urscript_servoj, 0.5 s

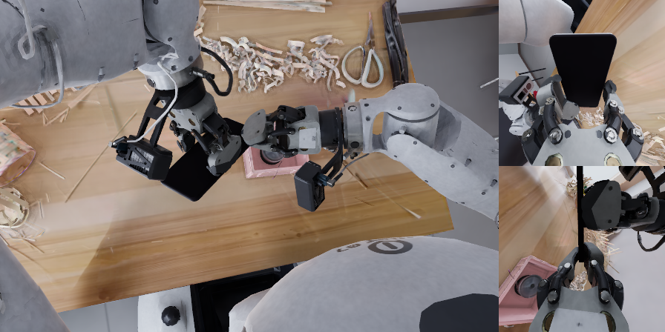R joints -73 -51 49 -111 -127 -35 -25, 305 39 163, 11 95 -31, 59 19 79, 10. L joints -22 -66 44 -87 127 16 69, 284 106 173, -61 -22 -76, 53 60 -60, 70. Camera 170 173 844, 13 -18 -97, -17 -97 16
servoj([-1.2712, -0.8897, 0.8497, -1.9331, -2.2092, -0.6070, -0.4432]) # right
rq_move(235) # right
servoj([-0.3762, -1.1583, 0.7689, -1.5165, 2.2103, 0.2814, 1.2098]) # left
rq_move(106) # left

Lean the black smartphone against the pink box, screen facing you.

servoj([-1.2692, -0.8934, 0.8486, -1.9316, -2.2103, -0.6083, -0.4421]) # right
rq_move(255) # right
servoj([-0.3768, -1.1576, 0.7695, -1.5161, 2.2088, 0.2816, 1.2102]) # left
rq_move(34) # left
